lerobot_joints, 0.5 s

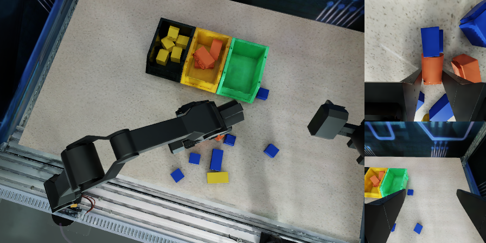R joints 0 70 74 -45 -1 0, 352 -302 289, 75 3 -66, 2 -100 -2, 86. L joints -52 126 96 -60 0 -88, 258 -20 20, -1 0 -100, 59 -81 0, 30. Camera 150 0 750, 19 5 -98, 26 -97 0
{"right_j1.pos": 0.3, "right_j2.pos": 70.1, "right_j3.pos": 74.0, "right_j4.pos": -44.9, "right_j5.pos": -1.3, "right_j6.pos": 0.1, "right_grip.pos": 100, "left_j1.pos": -51.5, "left_j2.pos": 126.2, "left_j3.pos": 95.6, "left_j4.pos": -59.5, "left_j5.pos": 0.1, "left_j6.pos": -87.8, "left_grip.pos": 34}

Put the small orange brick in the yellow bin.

{"right_j1.pos": 0.3, "right_j2.pos": 70.1, "right_j3.pos": 74.0, "right_j4.pos": -44.9, "right_j5.pos": -1.3, "right_j6.pos": 0.1, "right_grip.pos": 100, "left_j1.pos": -51.5, "left_j2.pos": 124.1, "left_j3.pos": 101.3, "left_j4.pos": -67.0, "left_j5.pos": -0.4, "left_j6.pos": -87.7, "left_grip.pos": 25}
